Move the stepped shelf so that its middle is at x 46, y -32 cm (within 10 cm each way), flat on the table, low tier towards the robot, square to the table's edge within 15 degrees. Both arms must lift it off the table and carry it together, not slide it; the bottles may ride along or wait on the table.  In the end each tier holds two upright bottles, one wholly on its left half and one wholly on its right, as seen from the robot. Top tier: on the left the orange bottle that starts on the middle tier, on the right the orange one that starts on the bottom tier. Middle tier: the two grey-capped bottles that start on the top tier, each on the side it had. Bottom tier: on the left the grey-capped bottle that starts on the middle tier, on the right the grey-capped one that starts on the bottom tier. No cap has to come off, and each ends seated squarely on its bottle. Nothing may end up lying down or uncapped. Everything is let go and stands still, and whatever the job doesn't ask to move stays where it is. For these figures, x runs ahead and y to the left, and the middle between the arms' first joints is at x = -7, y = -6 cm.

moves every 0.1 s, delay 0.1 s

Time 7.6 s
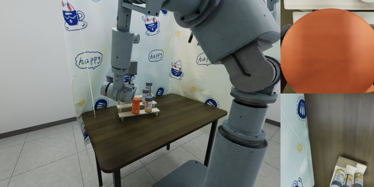C517 R611478521481595524547530417088e646362428 L474555456495599514595500532051e465538383

L489498509
L490499509e504498506
L490499510e505499506
L494500511
L493500511
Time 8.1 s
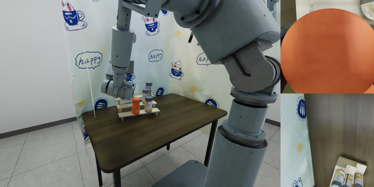C517 R611478521481595524547530417088e646362428 L469554461495599514595500532051e465536386

L494502512
L495503512
L496505510e506500504
L497508508e507502501
L500509504
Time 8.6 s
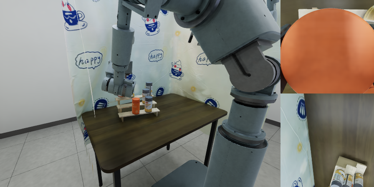C517 R611478521481595524547530417088e646362428 L466556467495599515595500532051e465534389

L500510500
L500508499
L500505499
L500502500500501500518
L500501500500501500518
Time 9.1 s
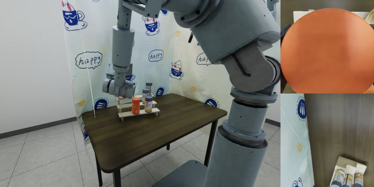C517 R611478521481595524547530417088e646362428 L466559467495599515595500532062e466536388

L500501500500500501506
hold
hold
hold
L500494500
L500488500
